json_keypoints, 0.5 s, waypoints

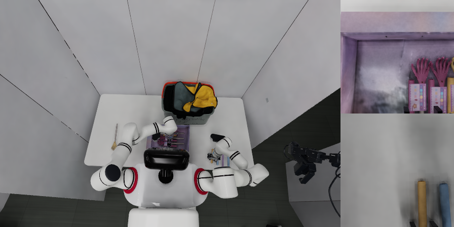R 206 -312 14, 0 0 -100, -17 -99 0, 25. L 306 -6 64, 0 0 -100, 100 -1 0, 42. Camera -104 -16 1292, 46 1 -89, 2 -100 0
{"right": {"points": [206.8, -311.3, 134.2, 210.0, -289.6, 14.2, 202.6, -333.8, 14.3]}, "left": {"points": [305.5, -6.7, 183.7, 336.5, -6.5, 63.7, 274.6, -6.0, 63.7]}}

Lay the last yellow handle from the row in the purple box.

{"right": {"points": [206.3, -310.7, 132.0, 209.7, -288.6, 12.0, 202.3, -333.2, 12.1]}, "left": {"points": [306.9, -5.9, 237.4, 338.4, -5.8, 117.5, 276.5, -5.1, 117.2]}}
